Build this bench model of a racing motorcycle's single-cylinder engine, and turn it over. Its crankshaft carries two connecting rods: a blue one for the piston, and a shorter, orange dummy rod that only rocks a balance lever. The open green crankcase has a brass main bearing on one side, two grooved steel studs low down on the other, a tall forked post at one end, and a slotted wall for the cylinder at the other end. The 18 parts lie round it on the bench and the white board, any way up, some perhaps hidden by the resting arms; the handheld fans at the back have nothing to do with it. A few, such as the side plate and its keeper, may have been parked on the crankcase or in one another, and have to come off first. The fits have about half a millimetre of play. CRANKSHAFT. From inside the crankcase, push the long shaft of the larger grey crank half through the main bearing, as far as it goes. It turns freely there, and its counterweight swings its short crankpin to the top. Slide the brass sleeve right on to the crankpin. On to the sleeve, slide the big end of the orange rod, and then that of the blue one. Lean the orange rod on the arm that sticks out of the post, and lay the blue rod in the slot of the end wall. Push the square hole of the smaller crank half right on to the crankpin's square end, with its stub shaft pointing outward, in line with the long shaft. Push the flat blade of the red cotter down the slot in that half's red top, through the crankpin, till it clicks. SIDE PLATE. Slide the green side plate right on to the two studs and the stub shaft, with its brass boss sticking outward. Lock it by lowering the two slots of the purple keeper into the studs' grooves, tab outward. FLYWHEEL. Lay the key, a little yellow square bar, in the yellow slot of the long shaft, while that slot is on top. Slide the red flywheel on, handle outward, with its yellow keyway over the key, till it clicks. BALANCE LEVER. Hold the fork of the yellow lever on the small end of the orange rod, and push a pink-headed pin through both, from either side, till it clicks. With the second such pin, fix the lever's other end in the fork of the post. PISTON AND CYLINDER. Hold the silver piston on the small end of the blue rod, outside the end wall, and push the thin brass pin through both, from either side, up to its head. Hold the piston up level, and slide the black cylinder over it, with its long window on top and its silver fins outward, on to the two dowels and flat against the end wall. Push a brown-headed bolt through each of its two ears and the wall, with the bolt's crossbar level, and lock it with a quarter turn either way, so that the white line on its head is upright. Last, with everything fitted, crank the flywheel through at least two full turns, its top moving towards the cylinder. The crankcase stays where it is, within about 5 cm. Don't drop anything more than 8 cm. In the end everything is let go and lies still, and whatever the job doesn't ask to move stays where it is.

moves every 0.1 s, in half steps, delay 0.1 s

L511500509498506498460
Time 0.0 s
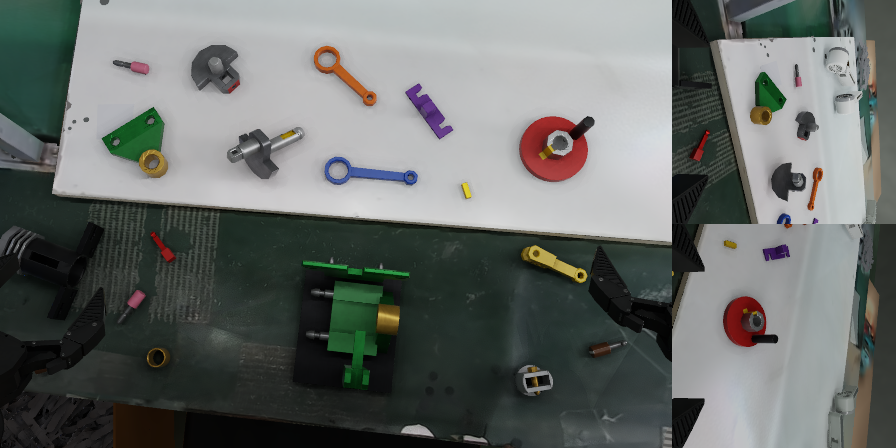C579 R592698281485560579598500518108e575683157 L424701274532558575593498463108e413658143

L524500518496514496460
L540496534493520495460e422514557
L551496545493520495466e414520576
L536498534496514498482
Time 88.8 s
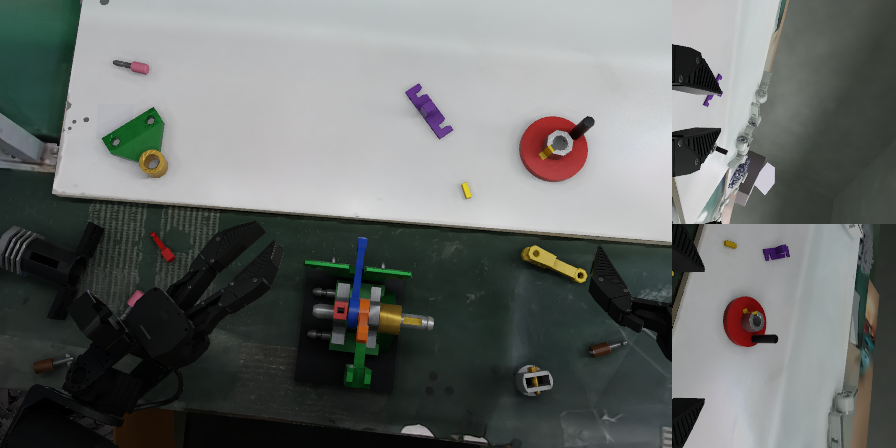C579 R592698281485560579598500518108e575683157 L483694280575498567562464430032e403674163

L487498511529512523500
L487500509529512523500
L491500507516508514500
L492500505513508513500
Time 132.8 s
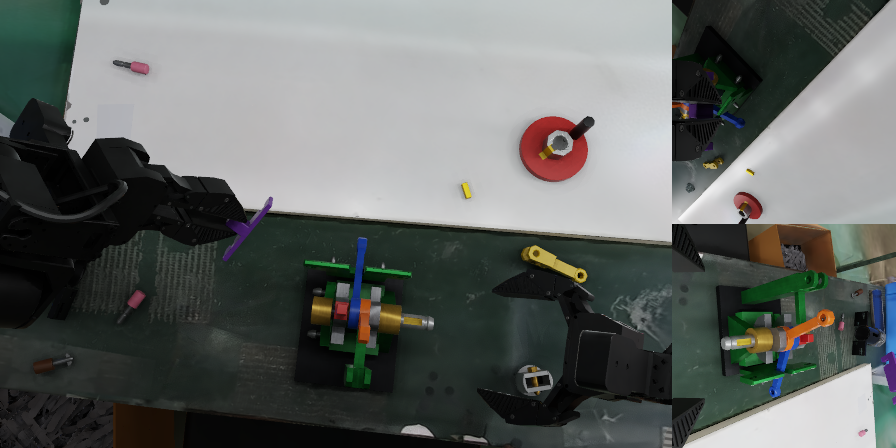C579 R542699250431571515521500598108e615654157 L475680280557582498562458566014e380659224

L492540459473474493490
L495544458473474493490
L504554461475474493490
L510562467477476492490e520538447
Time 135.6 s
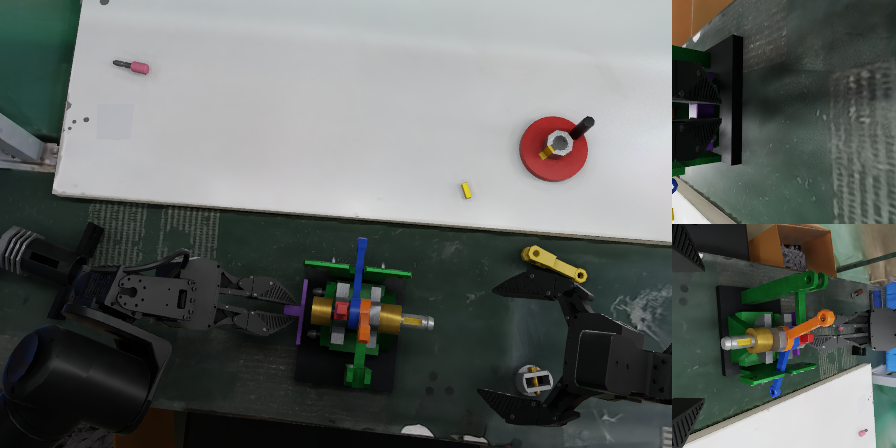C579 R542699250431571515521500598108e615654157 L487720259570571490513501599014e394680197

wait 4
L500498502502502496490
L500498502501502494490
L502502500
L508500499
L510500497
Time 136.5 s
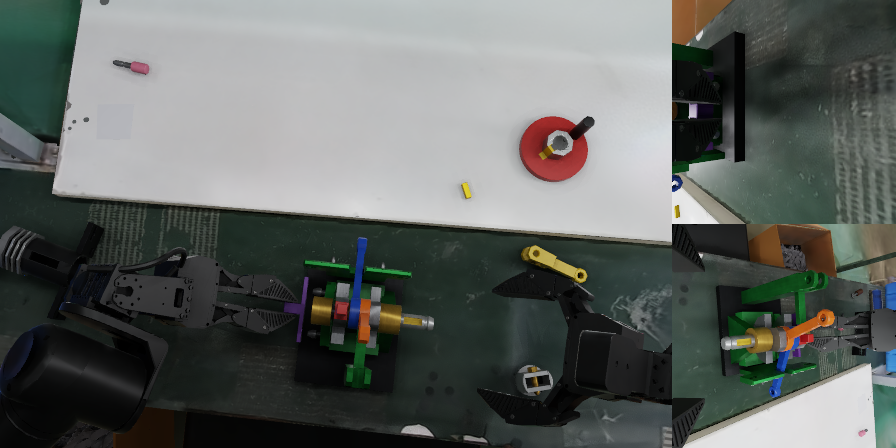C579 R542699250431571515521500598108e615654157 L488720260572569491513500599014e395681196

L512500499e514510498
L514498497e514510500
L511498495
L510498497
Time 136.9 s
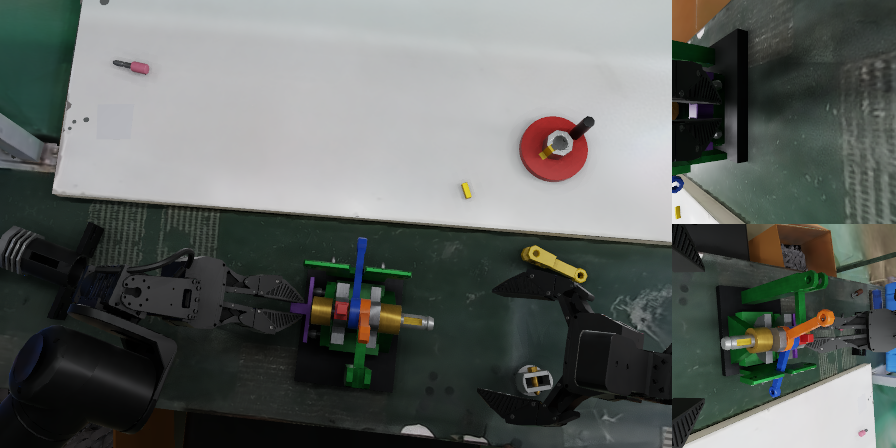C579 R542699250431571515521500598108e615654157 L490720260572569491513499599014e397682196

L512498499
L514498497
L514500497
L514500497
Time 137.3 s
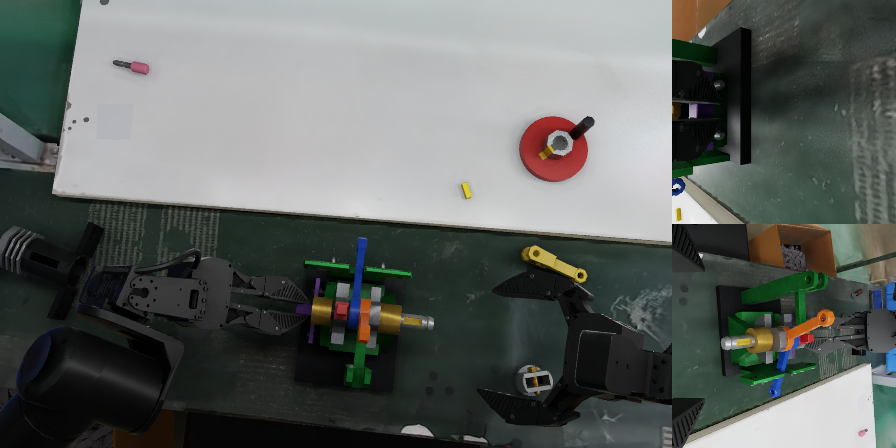C579 R542699250431571515521500598108e615654157 L492720259572569491513500599014e398683197

L510498499
L506502499
L504506500
L502510498
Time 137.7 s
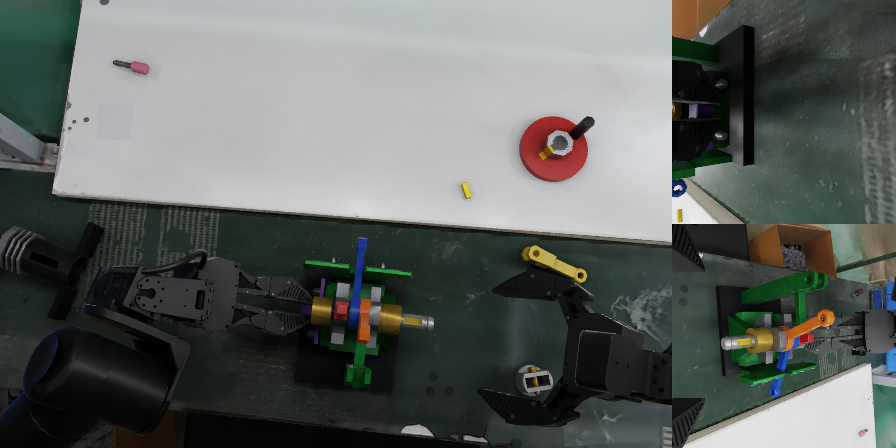C579 R542699250431571515521500598108e615654157 L493720259572569491513499599014e398683198

L502512498
L502512498
L502512498
L500512498
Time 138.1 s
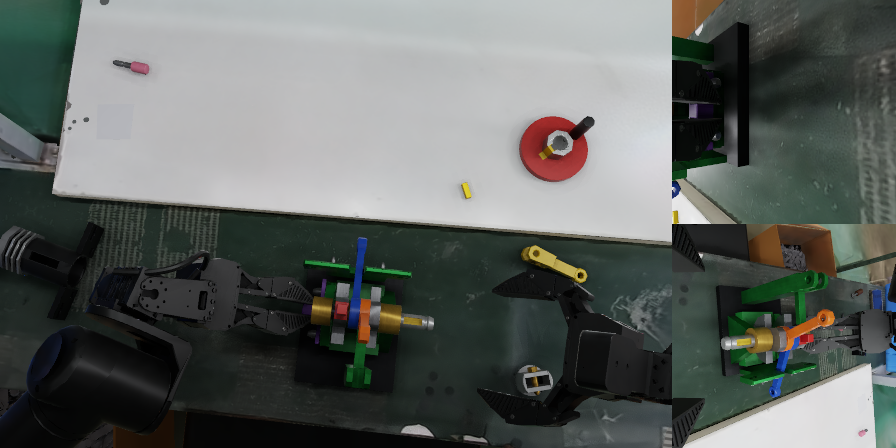C579 R542699250431571515521500598108e615654157 L494722259572569491514499599014e398683197

L500512498
L500512500
L502510500
L502508500
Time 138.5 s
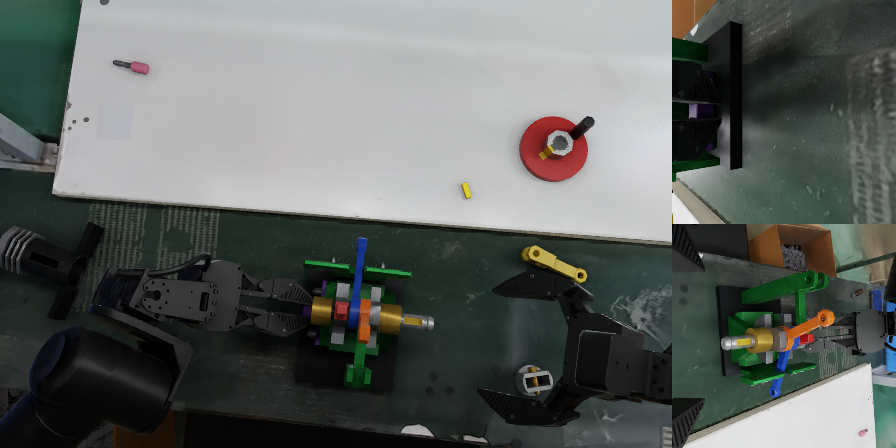C579 R542699250431571515521500598108e615654157 L494724259572569490514500599014e398683197

L500506500
L500504500
L500500500
hold
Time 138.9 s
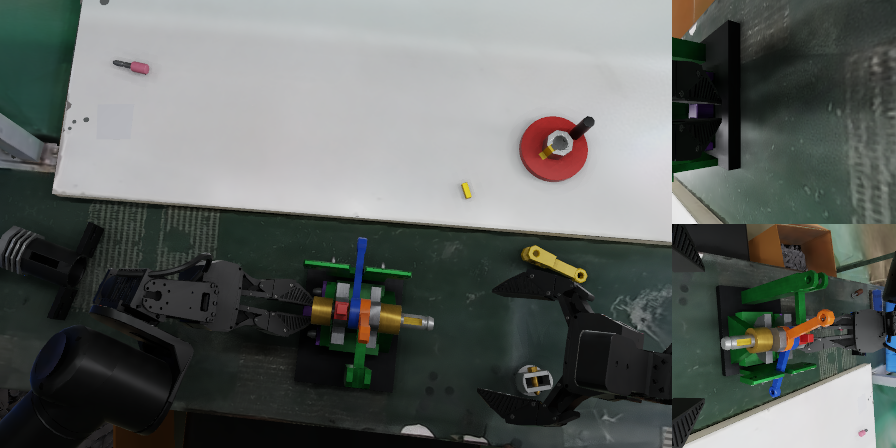C579 R542699250431571515521500598108e615654158 L494724259572569490514499599013e399683197

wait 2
R504494520498506498500 L500500500500500500516
R506486540495510494500 L500500500500500500516
R508474557495512492460 L494494501500500500514
R509466567495514490460 L488488501500500500506
R508472555497510492460 L488490499
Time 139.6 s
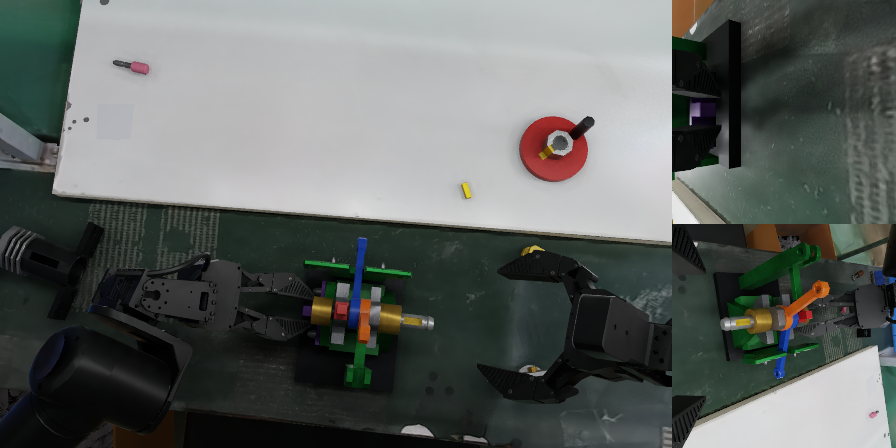C579 R544697257435574516529505596099e619655168 L493724259572569491513499599027e398683196

R508472557497510492460 L486488500
R511474565493516491460 L484484500
R512468577493516489464 L482482500
R506474552497508492475e509484584 L488490499
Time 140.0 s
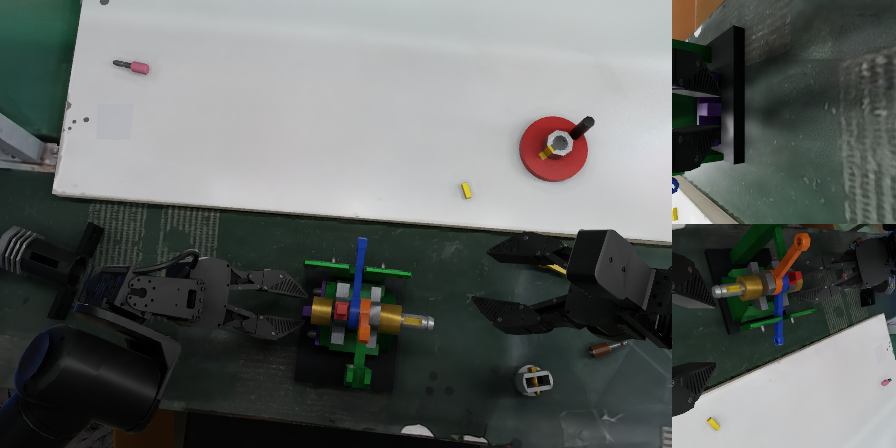C579 R546693268442579518539509592046e622656188 L490721260572569491513499599028e397682196

R506478556497512490488e500486589 L486488500
R511484563491520487500 L480482500
R505476568493518491500 L480480502
R504476570493518489500 L478478518
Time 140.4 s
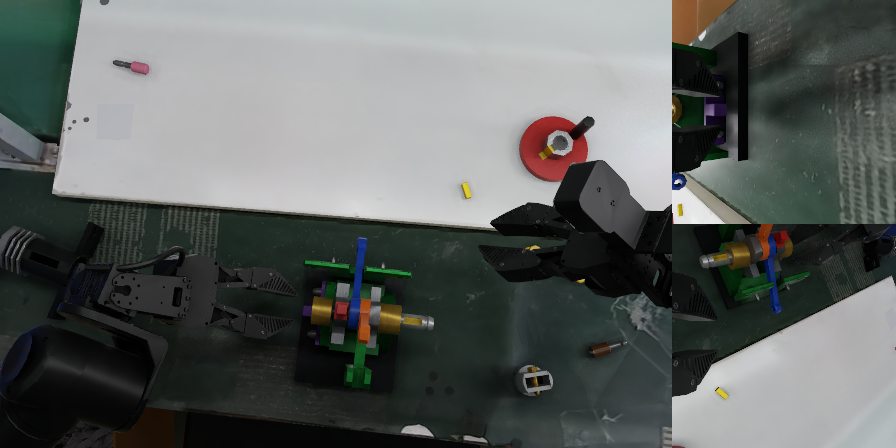C579 R547690279449584519550511586029e622653208 L487718260572569491513499599028e395681196

R514482577488524485500 L476474535
R515484565491520487500e498416579 L480480534
R515486563491520487500e488428572 L483480544
R511492561488522485500 L482478556
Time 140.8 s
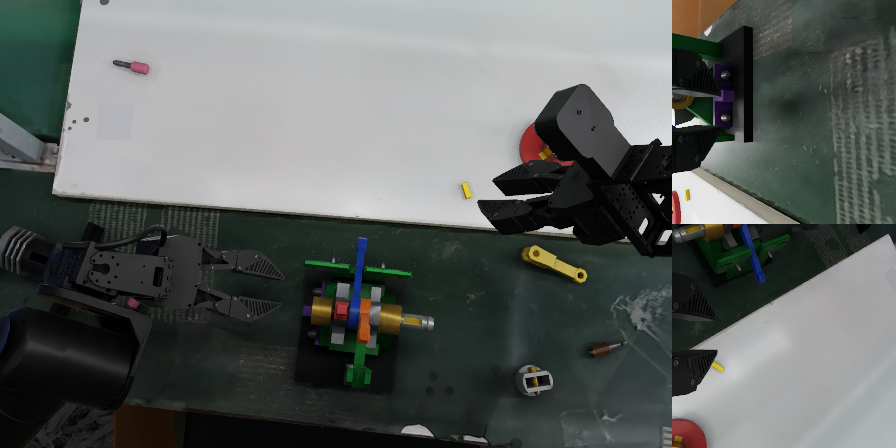C579 R549688290459589519562512578029e621639225 L484714265572569490514499599028e395681200

R506494554491518489500 L482478560
R503496548491518489500 L482478558
R505502548487522487500e468444556 L481478562
R503502544489520489500e471440547 L482480556
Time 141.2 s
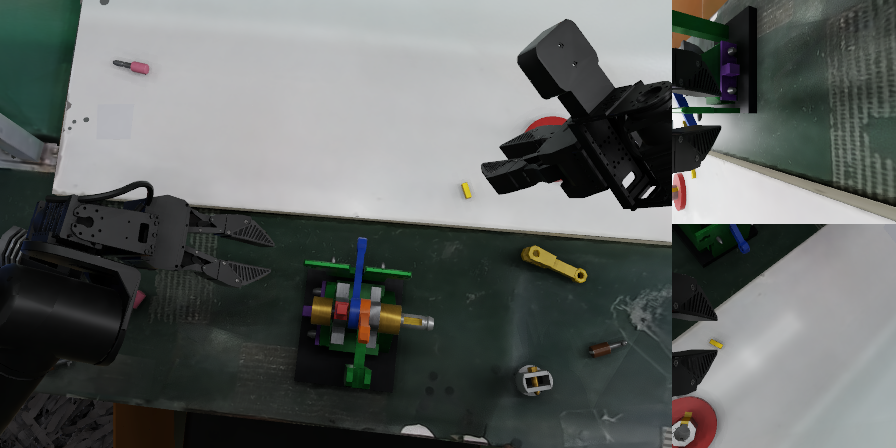C579 R550688300469594517573512567029e615631237 L480710277572569490514500599028e396681209

R508504541488522485500 L491488529
R506512540486526481500 L499496506
R501526526484528480500
R499532512484530480500e458458537
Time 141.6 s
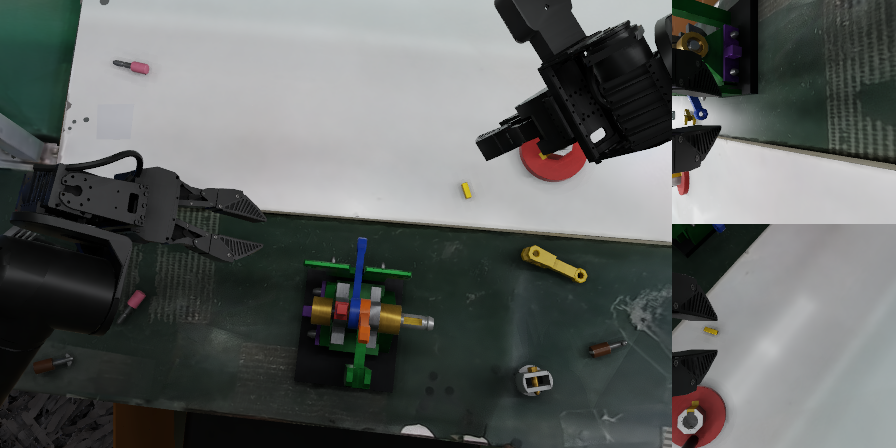C579 R550690308481597512585510552028e608621246 L479707283572569491513499599028e396681214

R496546484482528482500e472472523
R497548470486524483500
R497540468489516487500
R495534476493510493500
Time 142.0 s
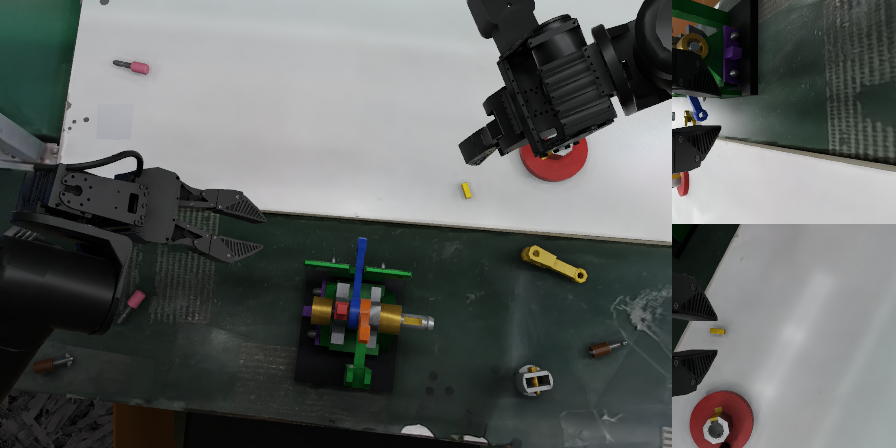C579 R549698305494600503594505534028e603617250 L479707282572569491513499599028e396680214

R497530486495508494500
R496530484496506496500
R497526486496504496500
R497522488
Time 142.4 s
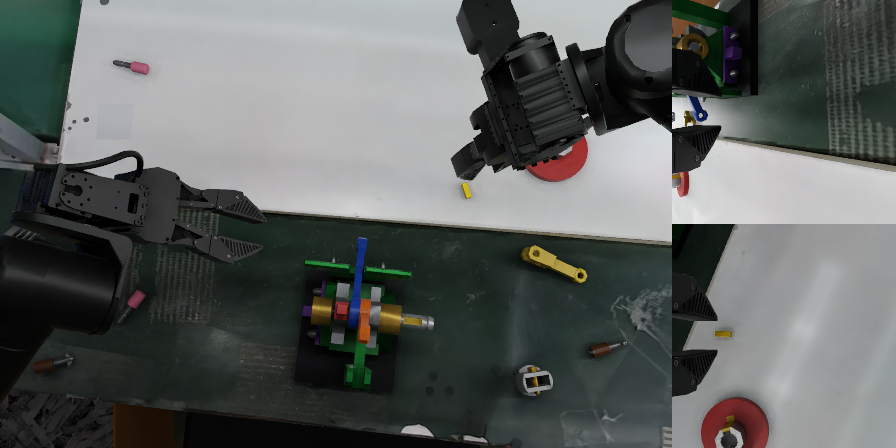C579 R549704303497600501596502529028e602619251 L479707282572569491513499599028e396680214

R497518492
R497514492498502498500
R497512492
R497512492
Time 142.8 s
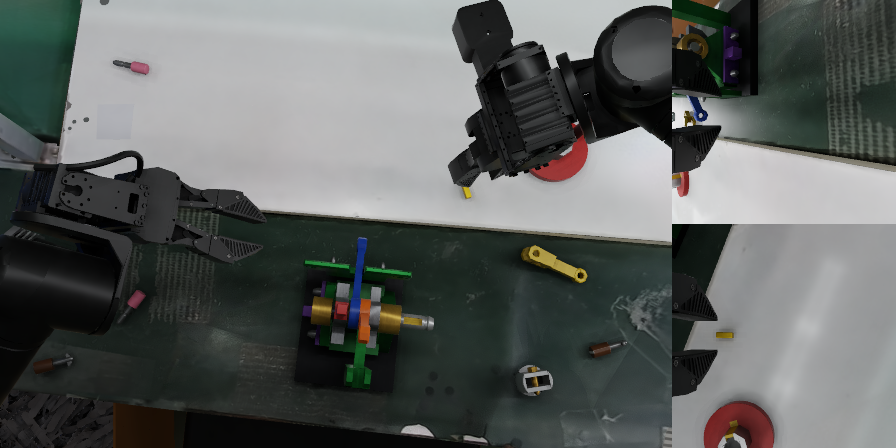C579 R548707301498600499596502527028e602620251 L479707282572569491513499599028e396680214

R499514494498502498500
R499512494
R498506496
hold
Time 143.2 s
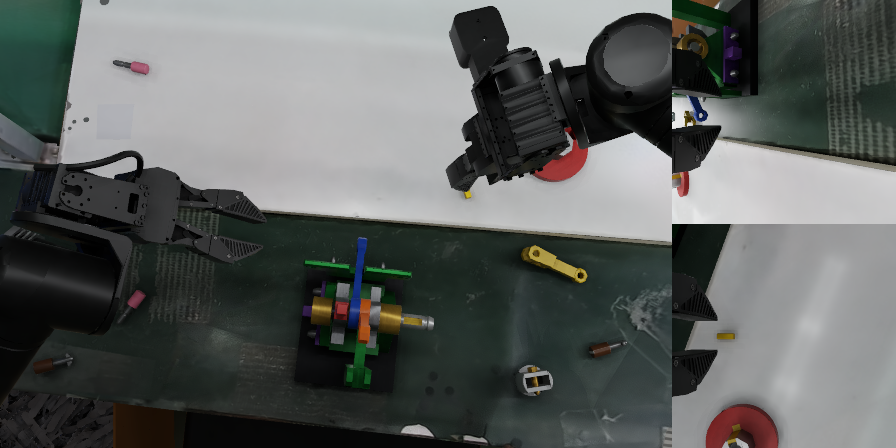C579 R548709300499600499597501526028e602622251 L479707282572569491513499599028e396680214

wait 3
R500526498502502498500
R500546498
R499552494500500498500
R500532496
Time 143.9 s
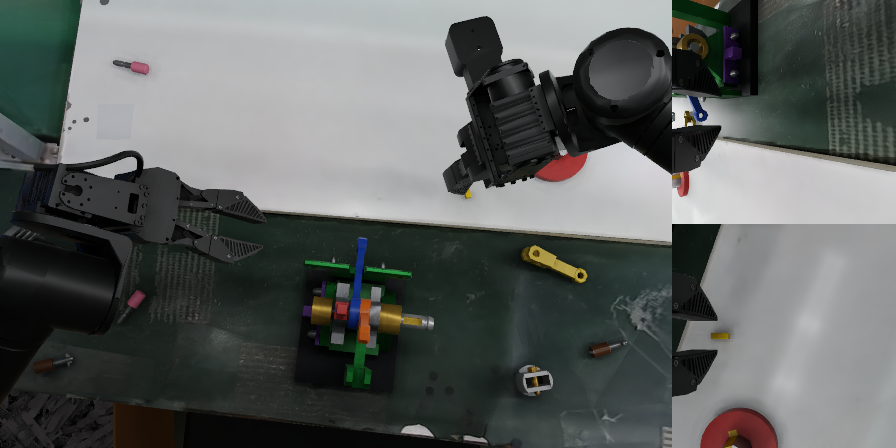C579 R548714300500600500597500525028e601624251 L479707282572569491513499599028e396680214

R500524498
R500524500
R500524500
R500520500
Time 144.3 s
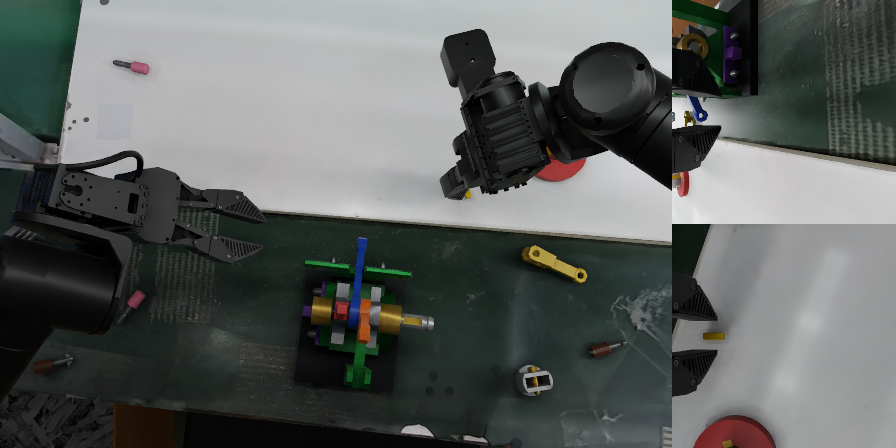C579 R548719300501600500597499525028e601626251 L479707282572569491513499599028e396680214

R500516500
R500512500
R500512500
R502514500
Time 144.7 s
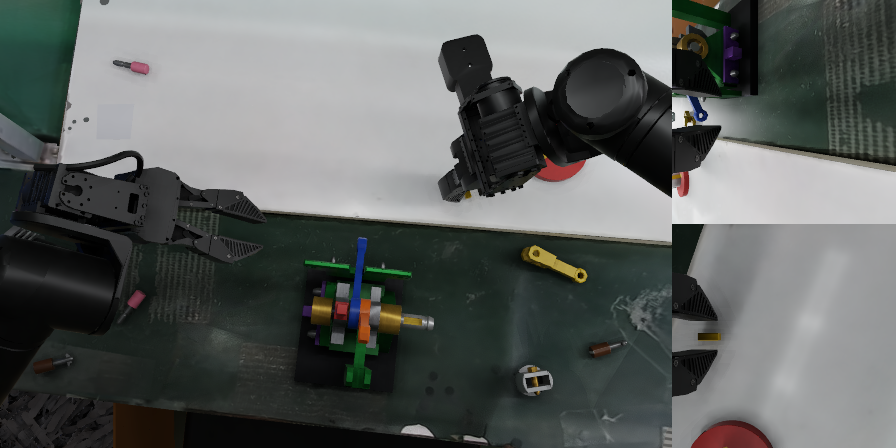C579 R548722300501600500597499525028e600628251 L479707282572569491513499599028e396680214

R502516500
R502510500500502498471
R500504500500502498471
R498500500500500500479
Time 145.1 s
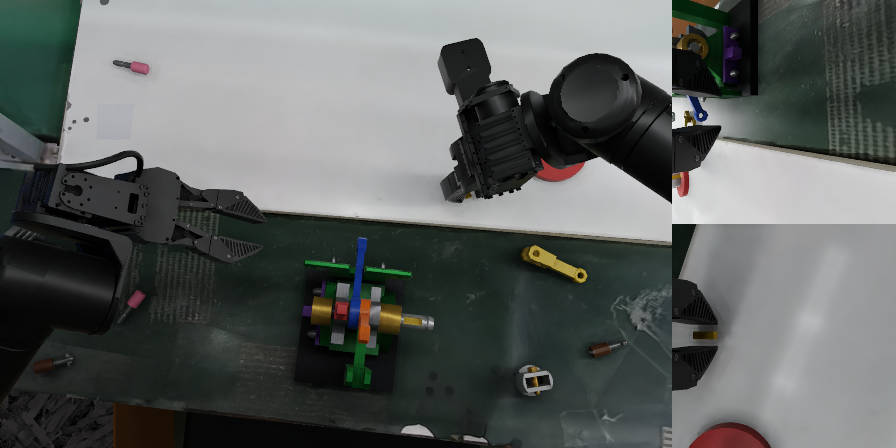C579 R548724300502600500597499525014e600629252 L479707282572569491513499599028e396680214

R500500500500500500493
R500500500500500500493
R500500500500500500493
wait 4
R500480500 L500500498506506499500
R500458498 L500498498510510499500
R493450487500488502493 L498498496516514496500
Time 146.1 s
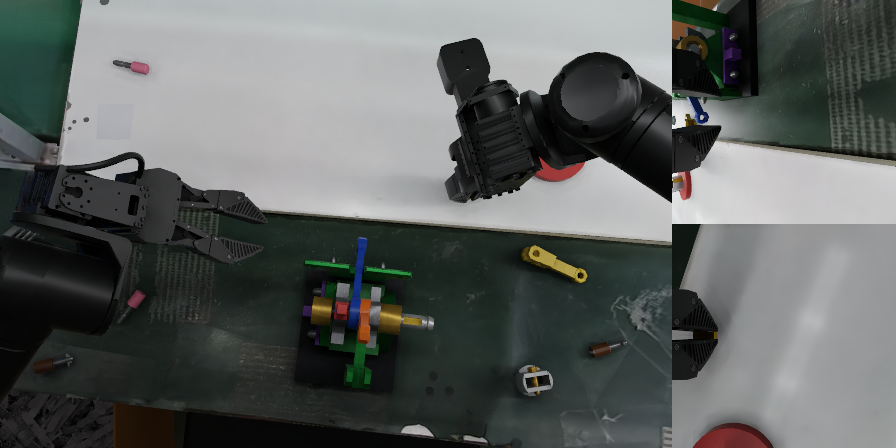C579 R548722299502600499597499525008e600628252 L479707282572569490517497599028e396680214

R485456475500476502493 L498498496520518496500
R478466460500466502493 L497500494522520496500
R473472455500462502493 L498496496524522495500
R473476451500460502493 L495496494526524495500
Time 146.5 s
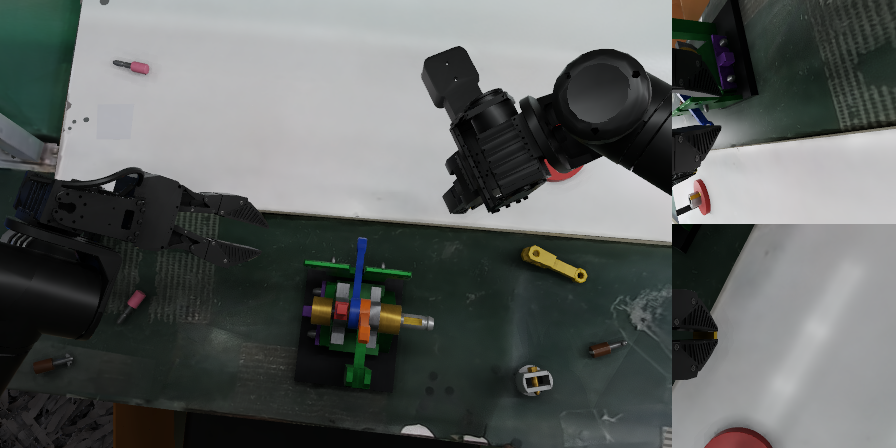C579 R545715293501600498591499542008e601624251 L479706281572568490530482594028e393679210

R473476451500460502493 L495496494526526497500
R473476451500462502493 L497498494526524497500
R473476453500462502493 L498496496526524495500
R473476451498460502493 L497498494526524495500e476478501
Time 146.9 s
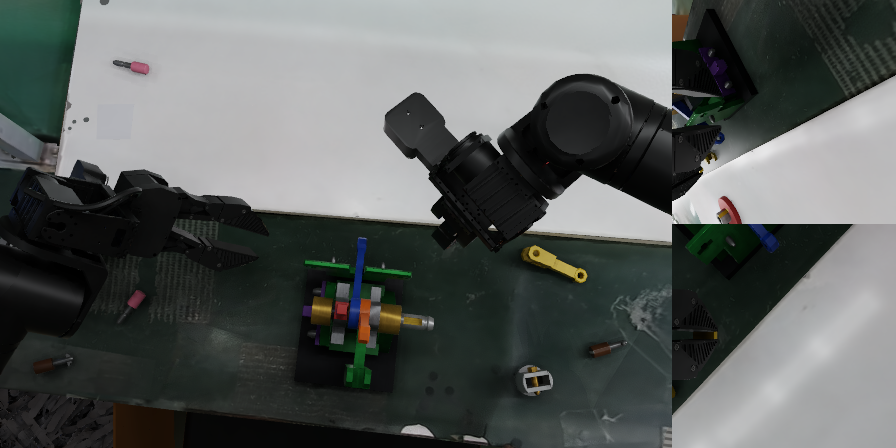C579 R540711282501600498576501565008e601623251 L479705279572568489546464581028e390677208

R471476451498460502493 L496498496526524495500e473472507
R471476451500460502493 L497498492526526495500
R471476451500460502493 L497498492526526495500
R470476449500460502493 L497496494528526495500
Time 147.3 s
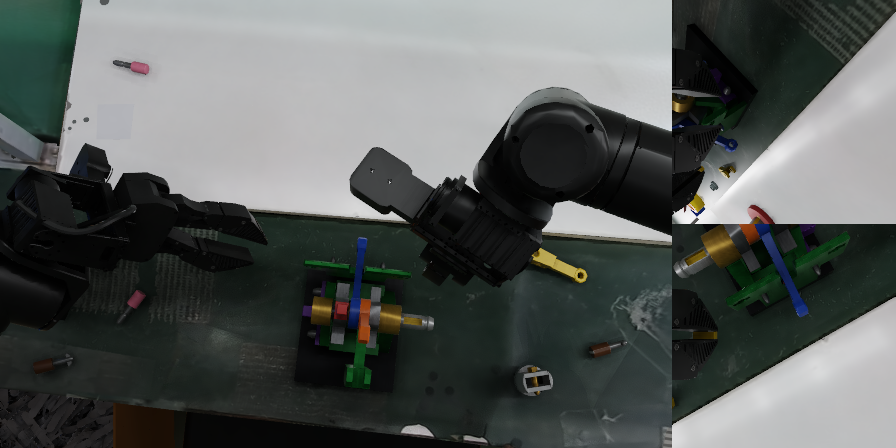C579 R535707272501600497555502583008e600622252 L479704277573567488558448562028e387673209

R471478451500460502493 L498496496528524495500e480474520
R473478451498460502493e483476512 L500496496526524495500e477470525
R473478451498460504493e481470512 L497498494526526497500
R479498458502464502493 L499496494526526497500
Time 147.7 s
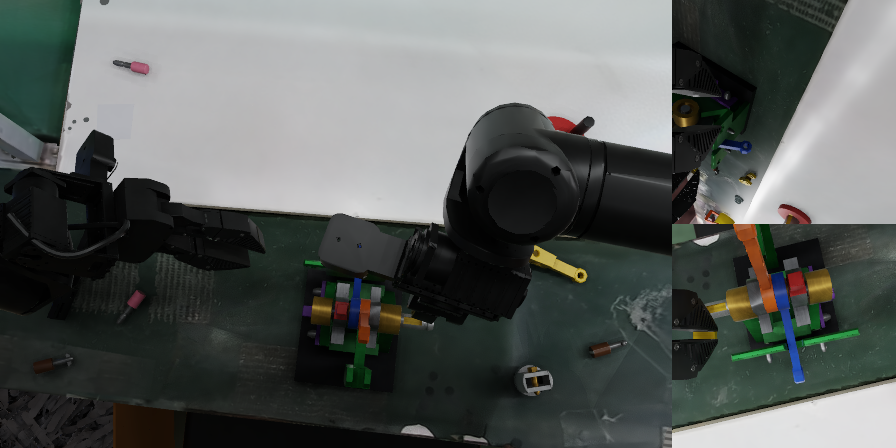C579 R529703261500600495530505595008e596621255 L478703276573567488566436539028e384669212

R480522460502468500493 L500494496528526495500
R487520471498482500493 L502494496528526495500e497490525
R493506487498494502493 L502494496526526495500e497488526
Re502468500 L498494496526526495500
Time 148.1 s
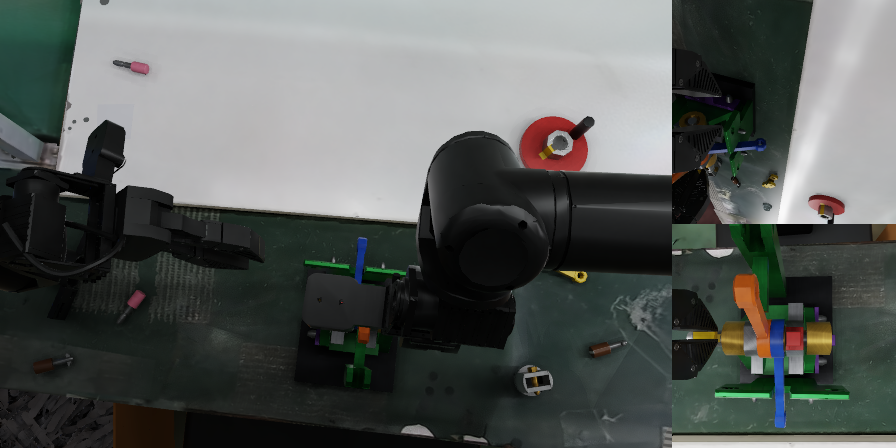C579 R526705255500600496513504599008e593621256 L478702274573568487569429513028e384669217

Re500458500 L500494496526526495500
R505496506 L502492496525524493500
R504498504 L502490498527524493500
L502492498527526493500e511502523
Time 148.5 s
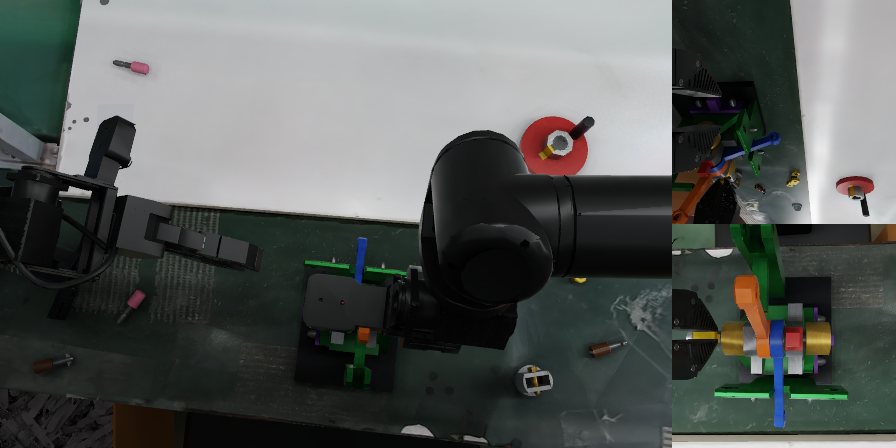C579 R526705255500600496513504599008e594617256 L478701273572568486566427486028e386669221

Re496460500 L502490498528526495500e511500525
Re496452500 L500492496528526495500
R505498506 L504490496527526493500
L502488498525524493500e480468518
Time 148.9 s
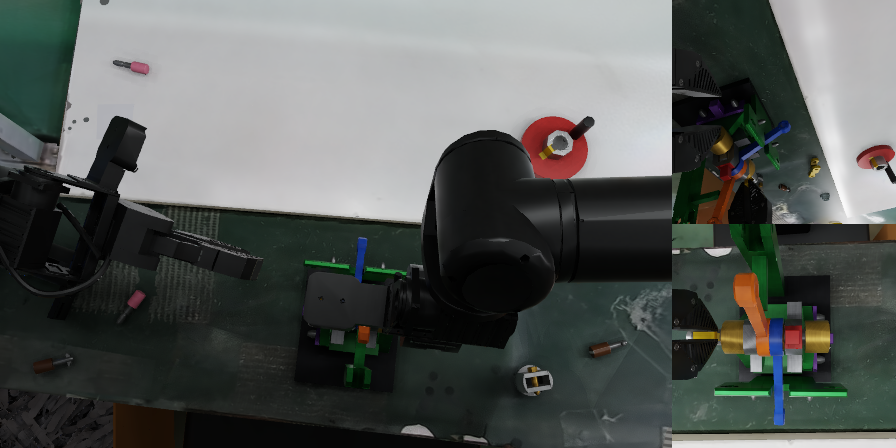C579 R526705255500600496513504599008e594613256 L478701271572568485558430460028e389670225

L498486498528526495500
Re494464501 L499488494530528495500
Re492460499 L501486490530528495500e479476496
R504498504 L501486488530528495500e483482490
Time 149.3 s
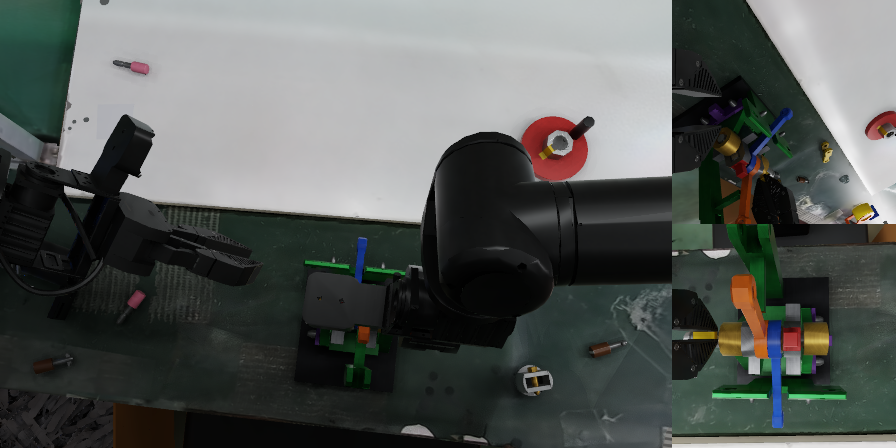C579 R526705255499600496513505599008e593610256 L478699271572568485547437438028e385665227

L503488488530528495500
L504490485528530495500
Re494472499 L502494484528530497500e457434489
Re492468499 L502496482526528495500e460438488
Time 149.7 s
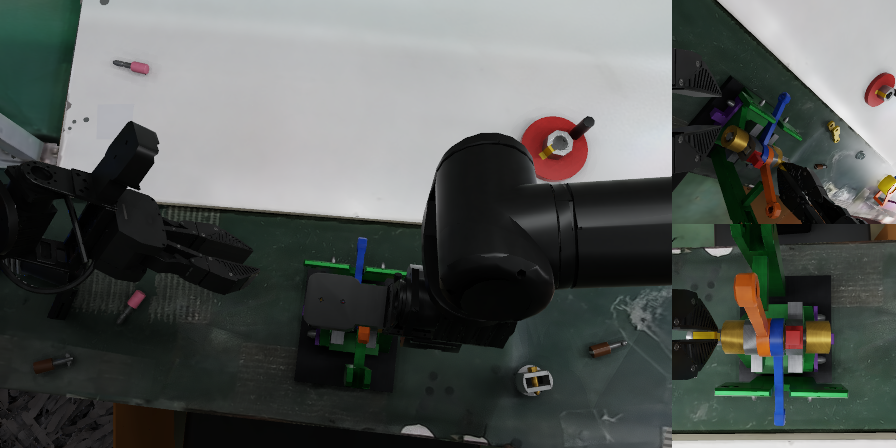C579 R526705255499600496513504599008e593608256 L478697270571569486531451418028e380658224

L500498482526528495500
L502498482526528495500
L502496484526528495500
L502496484524528495500
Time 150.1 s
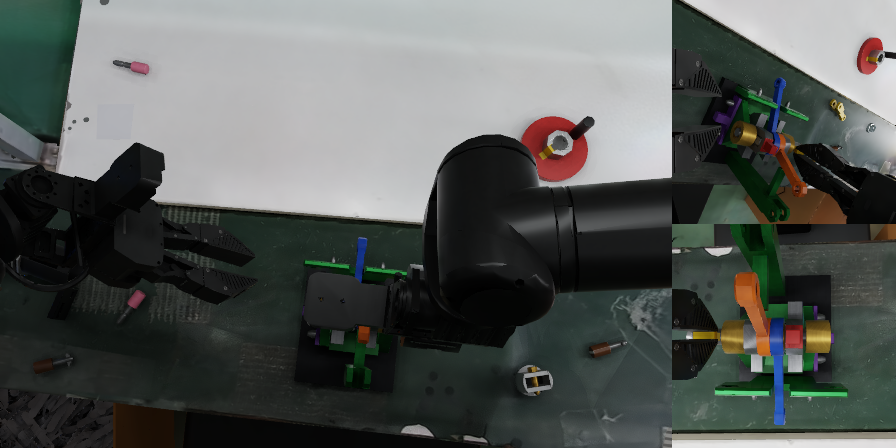C579 R526705255500600496513504599008e592605256 L477696269571569486512468406028e374648222

Re492480499 L502496484524528495500
Re492478499 L502496486526528495500
L500496486526528495500
L500496486524526495500
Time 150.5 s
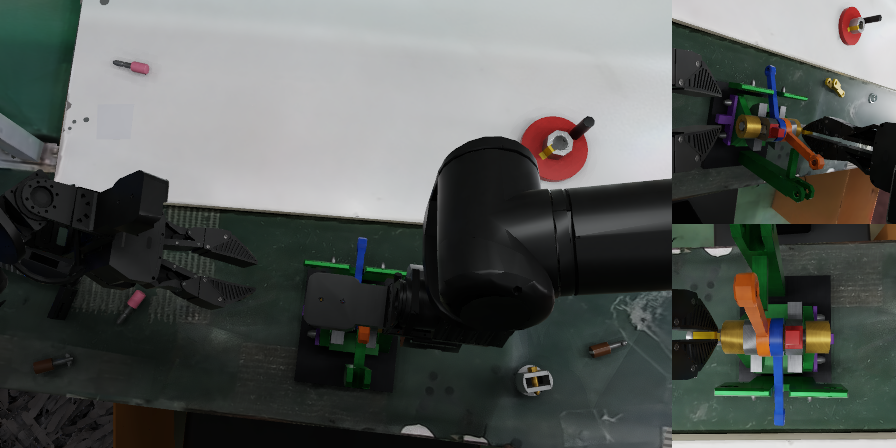C579 R526705255500600496513504599008e592603256 L478695267570570485493487401028e371643220

L500494486524526495500
L501496490514516498500
L499500494504506500500
hold
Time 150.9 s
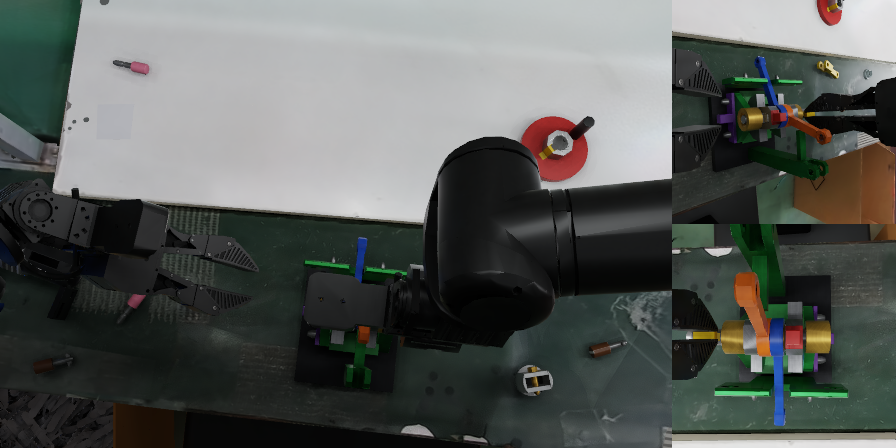C579 R526705255500600496513504599008e592602255 L478694265569571485479500402028e370640220

hold
hold
hold
R500500502
R502500504500500498493
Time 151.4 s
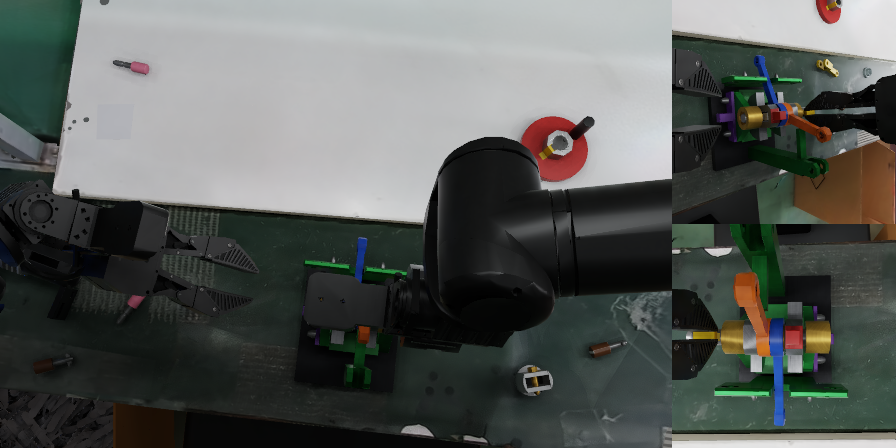C579 R526705255500600496513504599008e592602255 L478694265569570485479500402028e370640220

R502502502
R500504502
R500506500
R500506500e494492501
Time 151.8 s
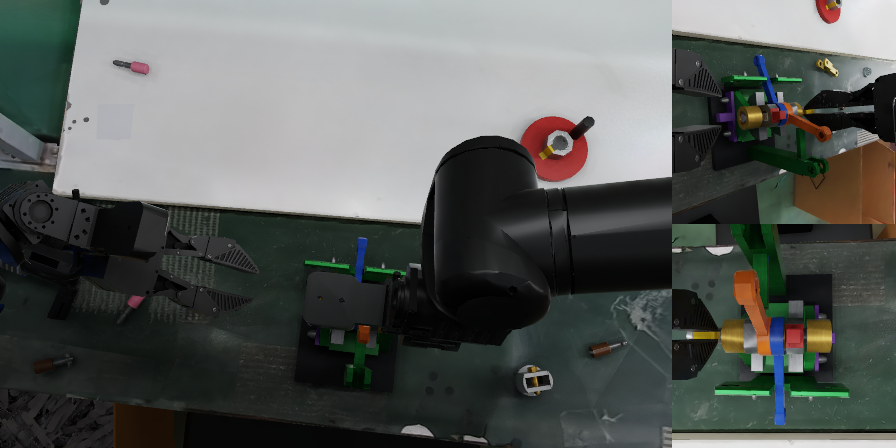C579 R526705255500600496513504599008e591602256 L478694265569570485479500402028e370640220

R500508500e494494501
R502508502
R502510500
R500512498
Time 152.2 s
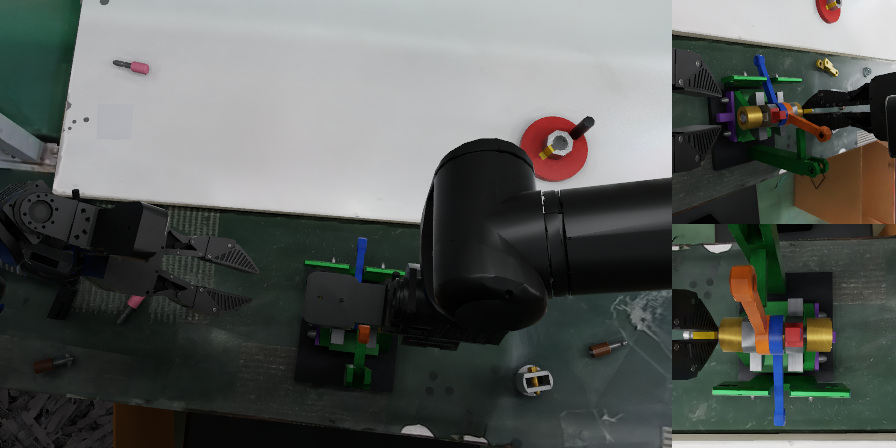C579 R526707255500600496513504599008e591601256 L478694265569570485479500402028e370640220

R500508498
R500506500
R500500500
hold
R500498500
hold
R500498500500500500516
R500500500500500500516
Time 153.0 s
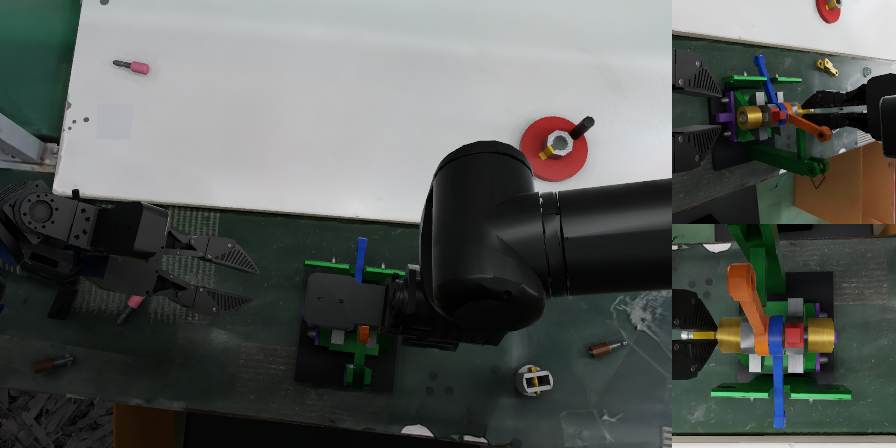C579 R526708255501600496513504599008e591602256 L478694265569570485479500402028e370640220

R500500500500500500514
R500500500500500500506
hold
hold
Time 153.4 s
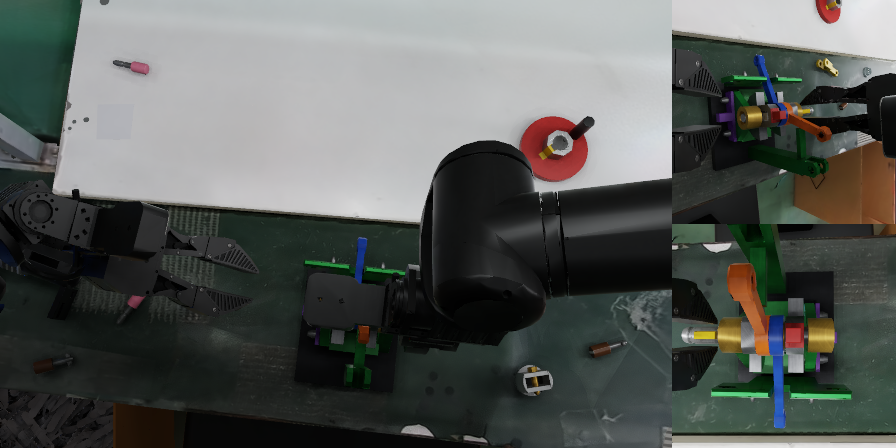C579 R526708255501600496513504599022e591602256 L478694265569570485479500402028e370640220

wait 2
R500490500
R500480500
R498468504
R500464504
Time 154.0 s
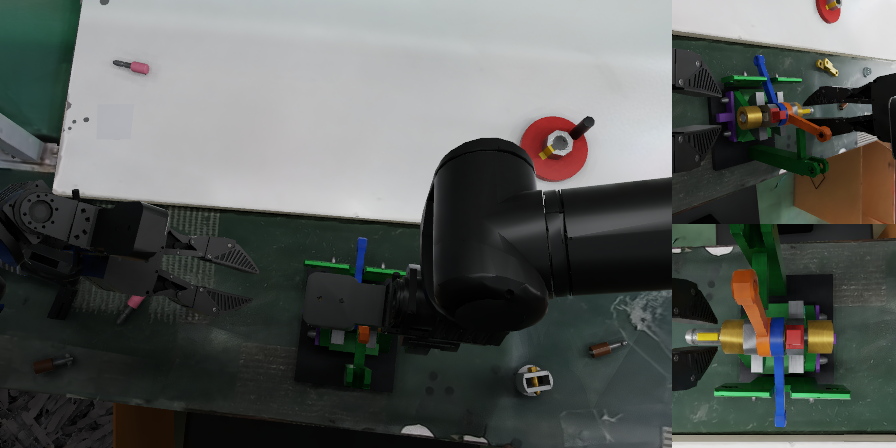C579 R526705255501600495513504599022e591600256 L478694265569570485479500402028e370640220

R500476504
R500490504
hold
hold
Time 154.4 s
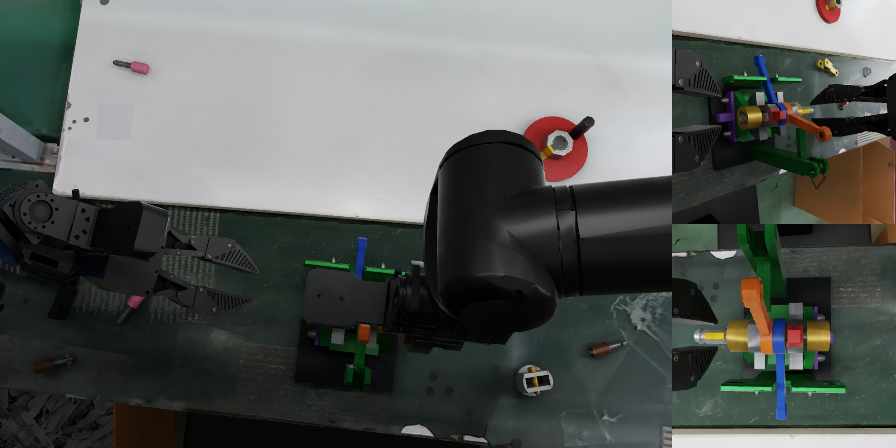C579 R526701255501600496513504599022e591597255 L478694265569570485479500402028e370640220

R500478504
R503458506
R520466532504492498531
R538486552504484496531
R528496539502488496525
